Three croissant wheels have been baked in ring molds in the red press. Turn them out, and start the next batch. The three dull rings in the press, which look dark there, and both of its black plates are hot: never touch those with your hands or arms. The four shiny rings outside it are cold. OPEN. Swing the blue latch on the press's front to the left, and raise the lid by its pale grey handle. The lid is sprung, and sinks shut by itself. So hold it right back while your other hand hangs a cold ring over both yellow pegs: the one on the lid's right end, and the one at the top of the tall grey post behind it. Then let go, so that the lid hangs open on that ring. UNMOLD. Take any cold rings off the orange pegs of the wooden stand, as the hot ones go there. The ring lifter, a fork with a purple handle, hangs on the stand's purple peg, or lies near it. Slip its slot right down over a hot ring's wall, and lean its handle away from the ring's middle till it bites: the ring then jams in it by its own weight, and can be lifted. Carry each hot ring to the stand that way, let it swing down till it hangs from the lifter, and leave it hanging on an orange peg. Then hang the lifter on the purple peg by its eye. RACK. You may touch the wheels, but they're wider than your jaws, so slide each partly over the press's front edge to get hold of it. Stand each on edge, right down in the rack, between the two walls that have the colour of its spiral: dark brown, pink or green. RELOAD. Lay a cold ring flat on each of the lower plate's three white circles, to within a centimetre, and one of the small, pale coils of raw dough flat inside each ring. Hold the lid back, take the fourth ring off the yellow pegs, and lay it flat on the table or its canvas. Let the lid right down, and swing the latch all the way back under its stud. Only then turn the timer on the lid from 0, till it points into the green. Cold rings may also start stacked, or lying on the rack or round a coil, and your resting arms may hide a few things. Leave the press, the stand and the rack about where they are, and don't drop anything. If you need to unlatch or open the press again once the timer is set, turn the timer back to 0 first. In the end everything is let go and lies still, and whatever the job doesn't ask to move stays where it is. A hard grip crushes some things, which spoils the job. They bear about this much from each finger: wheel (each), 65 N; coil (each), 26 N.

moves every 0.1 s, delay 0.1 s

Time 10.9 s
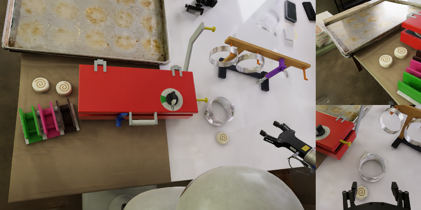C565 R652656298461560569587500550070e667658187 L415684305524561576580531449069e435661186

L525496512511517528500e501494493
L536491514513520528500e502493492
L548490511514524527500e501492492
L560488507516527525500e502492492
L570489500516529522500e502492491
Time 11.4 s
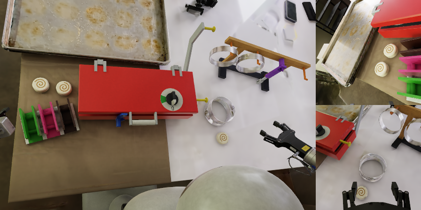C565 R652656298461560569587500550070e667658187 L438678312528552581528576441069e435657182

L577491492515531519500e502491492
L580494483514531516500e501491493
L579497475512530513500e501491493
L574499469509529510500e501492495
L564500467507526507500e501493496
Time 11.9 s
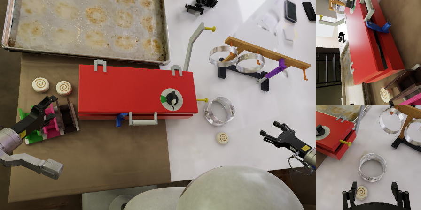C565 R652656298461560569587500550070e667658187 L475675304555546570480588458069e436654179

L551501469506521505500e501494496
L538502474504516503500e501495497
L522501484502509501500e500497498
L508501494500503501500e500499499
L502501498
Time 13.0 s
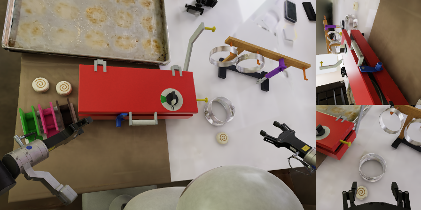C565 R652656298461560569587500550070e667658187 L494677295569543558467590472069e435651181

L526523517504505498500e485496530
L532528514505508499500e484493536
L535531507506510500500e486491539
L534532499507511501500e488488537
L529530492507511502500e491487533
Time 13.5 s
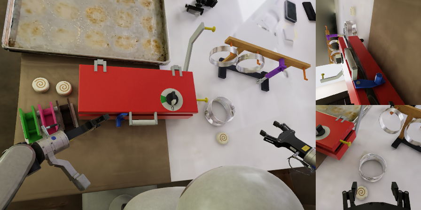C565 R652656298461560569587500550070e667658187 L511692301578535552464593490069e428648196

L522525488505510502500e494489526
L513516490502507502500e497493516
L504507496e499497506
hold
hold
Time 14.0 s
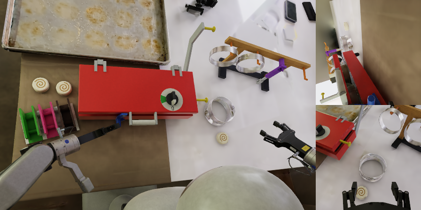C565 R652656298461560569587500550070e667658187 L516697298581536547461592496069e426643206

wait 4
L502500502e499497505
L507502506e498489519
L514505509500500499500e498480534
L518509508e500478543
L517511506e502479542
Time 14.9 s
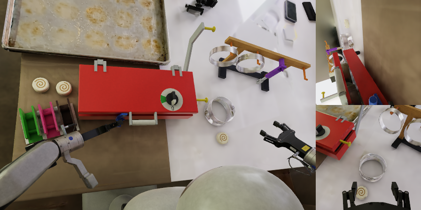C565 R652656298461560569587500550070e667658187 L521699303581534548463593497069e425639215

L511507505e503486529
L506504501e502495513
L502502499
hold
hold
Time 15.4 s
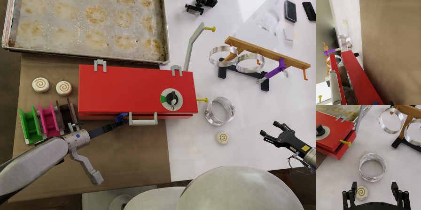C565 R652656298461560569587500550070e667658187 L523700304581535547462592497069e425635223

hold
L500500500500500500494
L500500500500500500494
L500500500500500500487
L500500500500500500487
L500500500500500500487
L500500500500500500487
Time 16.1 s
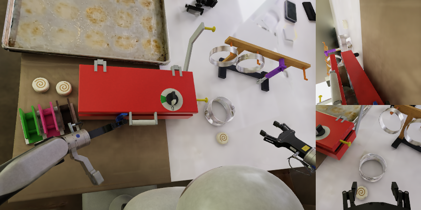C565 R652656298461560569587500550070e667658187 L523700304581535547462592497050e425635223

L500500500500500500487
L500500500500500500487
L500500500500500500487
L500500500500500500487
L500500500500500500487
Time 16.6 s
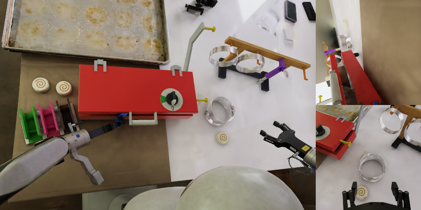C565 R652656298461560569587500550070e667658187 L523700304581535547462592497027e425635223

L500500500500500500487
L500500500500500500487
L500500500500500500489
L500500500500500500490
L500500500500500500494
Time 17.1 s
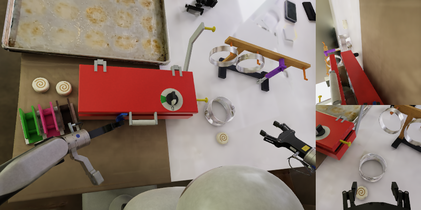C565 R652656298461560569587500550070e667658187 L523700304581535547462592497017e425635223

L500500500500500500494
L497499500499502507494
L493499499498503514504
L491497500498503516500
L491497500498503516500
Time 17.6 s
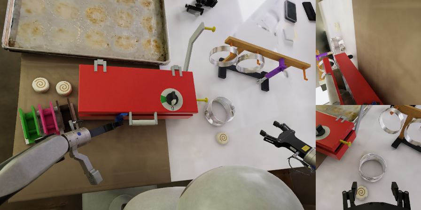C565 R652656298461560569587500550070e667658187 L521700303576549543448585495017e425633221

L492496500498503516500
L492496501497503517500
L492496501497504517500
L492495501498504517500
L491495501497503517500
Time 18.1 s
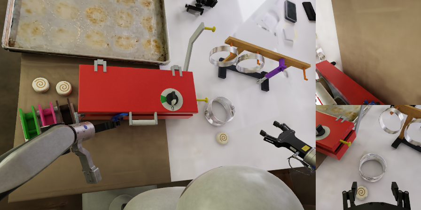C565 R652656298461560569587500550070e667658187 L517698302561572534426566493017e427627224

L491495501497503518500
L494496502499502511500
L497498502501501504500
L498500502
L498500502
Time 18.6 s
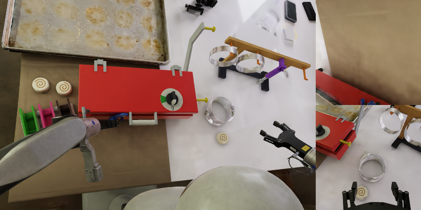C565 R652656298461560569587500550070e667658187 L516697302550581530416554493017e429620230

L498499502
L498499502
L498500502
L498500502
L498500502
L498500502
L498500502
L498500502
L498500502
L498499502500499500514
L498499502500499500514
L499499501500500500511
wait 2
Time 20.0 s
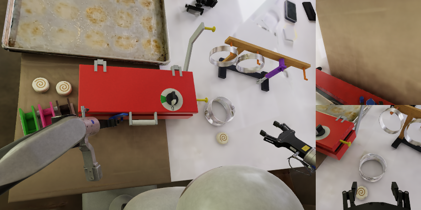C565 R652656298461560569587500550070e667658187 L515697303549581531416554493030e429620229

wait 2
L500499499499499499500e500500498
L499496497497495497500e499500493
L496492494494491494500e497501487
L497487491491489491500e496503481
L499482490489487488500e495506479
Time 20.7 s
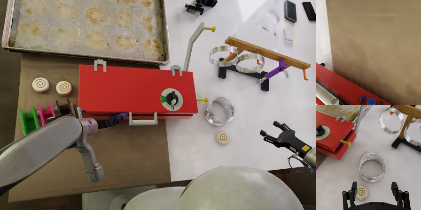C565 R652656298461560569587500550070e667658187 L514694300553579529423560478030e428621225

L503479488488486486500e495509478
L508476488488487484500e495511478
L512475487488490483500e496513481
L513475487488492483500e496514484
L513476488490494485500e497513488
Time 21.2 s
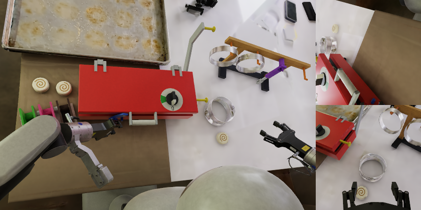C565 R652656298461560569587500550070e667658187 L519682293570567525451571449030e426625215

L512480491493497489500e498511492
L508488494496499493500e499507496
L503496497498499497500e500503498
hold
hold
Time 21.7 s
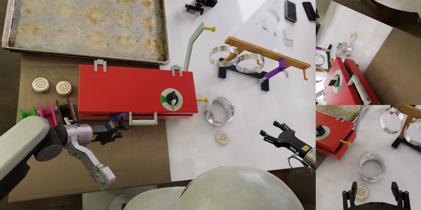C565 R652656298461560569587500550070e667658187 L522676291577560523461572443030e426629212

hold
hold
L500500501500499500500e500501500
L499497506499496498500e499505498
L499494512498491495500e499511496
L498493517496487492500e498518495
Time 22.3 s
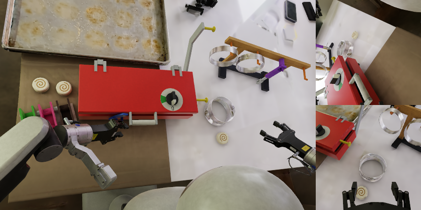C565 R652656298461560569587500550070e667658187 L522676293577558527467572439030e426632212

L499490520495486490500e498524496
L502489521494485489500e499528500
L505491520492485488500e500531504
L511493516490487487500e501532510
L519492513489490487500e502523517
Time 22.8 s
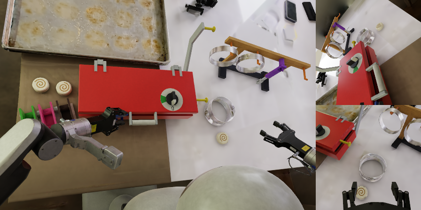C565 R652656298461560569587500550070e667658187 L524672304579546541504563423030e426648215

L522496509488493491500e504523523
L529497503488496492500e506524529
L532500498488499495500e507519532
L532503493488501498500e508513534
L530504490490502500500e509508533
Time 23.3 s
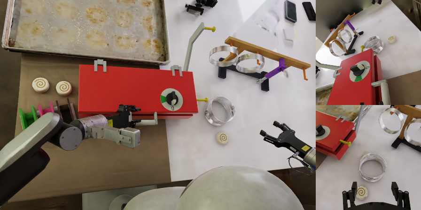C565 R652656298461560569587500550070e667658187 L538674304581548535514542410030e428656228

L527505489491503502500e509504530
L522506488493504503500e508501526
L515505491495503503500e506499519
L508504495497501502500e503498511
L503501499e501499504
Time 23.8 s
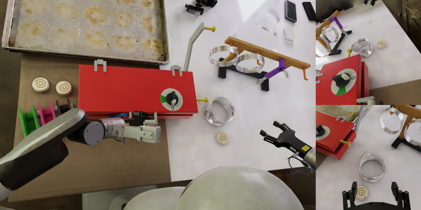C565 R652656298461560569587500550070e667658187 L547677299580554526508533406030e431658238

hold
hold
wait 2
L500509504e501503500
L499527511e502508499
L499534511e502509499
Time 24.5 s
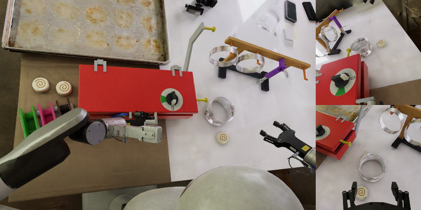C565 R652656298461560569587500550070e667658187 L547681302580554527508534406030e431658238

L499521505e501505499
L500506501
hold
hold
hold
L499501500500500500470
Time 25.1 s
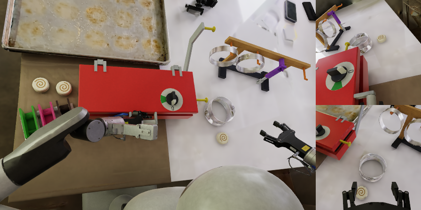C565 R652656298461560569587500550070e667658187 L547686303580554526508533406025e431660238

L499501500500500500470
L499501501500500500482
L499501500500500500482
L499501500500500500482
L499493501501500500490
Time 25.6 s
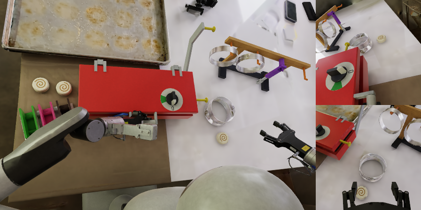C565 R652656298461560569587500550070e667658187 L547686303580554526508533406019e431660238

L500485501503500501490
L499470504507500501490
L499457506510500500490
L499451511512500500490
L499450514512500500490
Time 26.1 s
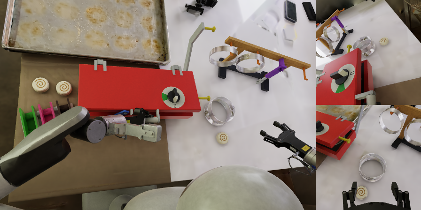C565 R652656298461560569587500550070e667658187 L546674304579553530507541409020e432657241

L499449519512500500490
L499449523513499499490
L498449528514499499490
L498450532514499499490
L498452536515498498490
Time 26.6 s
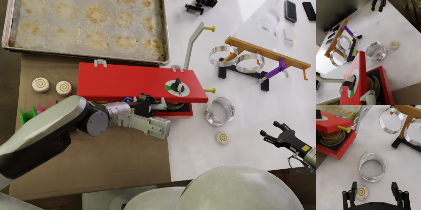C565 R652656298461560569587500550070e667658187 L546656313578550537505555416020e434653248

L498454538514498498490
L498457539513499498490
L498460540513499499490
L498465539512499499490
L498469537512499499490
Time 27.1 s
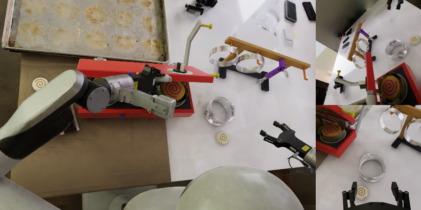C565 R652656298461560569587500550070e667658187 L544640332578542547504570429020e438649257

L498475527509499498490
L498478528508499498490
L498478534510499499490
L499481529508499499490
L499483529508499499490
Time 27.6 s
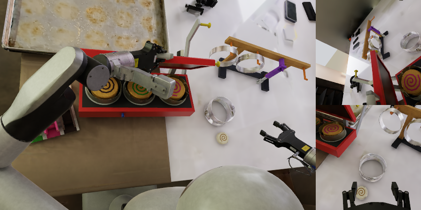C565 R652656298461560569587500550070e667658187 L543634345578537551504577437020e442647262

L498484534510499499490
L499486529508499499490
L499488528507499499490
L499489530508500499490
L499491528508500499490
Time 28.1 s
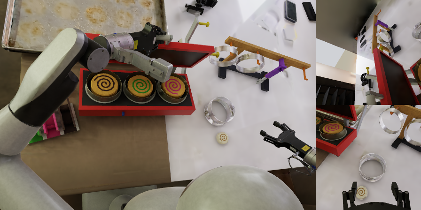C565 R652656298461560569587500550070e667658187 L541632361577531555503585448020e447646267

L499491516505499498490
L500492513504499498490
L500493515505500499490
L500494515504500499490
L500494512503499499490
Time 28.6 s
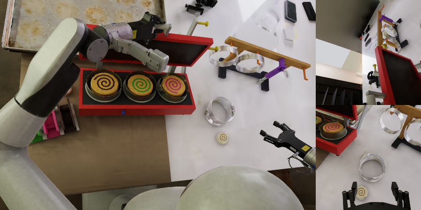C565 R652656298461560569587500550070e667658187 L540632367577528557503588452020e449647270

L500495510503499499490
L500495508503500499490
L500495507
L500495507503500499490
L500495507503499499490
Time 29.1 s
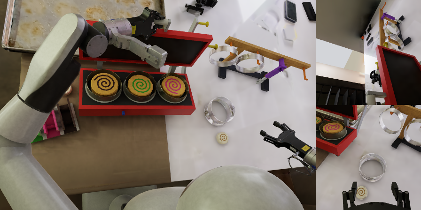C565 R652656298461560569587500550070e667658187 L540631371577526558503589455020e451647271

L500496507
L501496505
L501496503
L501496501
L501496501
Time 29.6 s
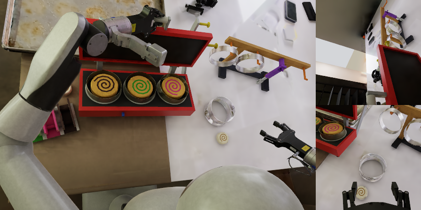C565 R652656298461560569587500550070e667658187 L540631372577525559504590456019e452647272

L501496501
L501497501
L501497501
L501497501
L501497501
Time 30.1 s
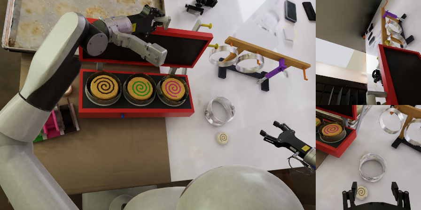C565 R652656298461560569587500550070e668658187 L540631372577525559504590456019e452646272

L501498501
L501498501
L501497501
L501497501
L501498501
L501498501
R501499503e501499502 L501497501
R502498510501500503500e506497506 L501497501
R504497520501500507500e511495513 L501498501
R507498530500500510500e516492520 L501498501
R509499540500501513500e520489527 L501497501
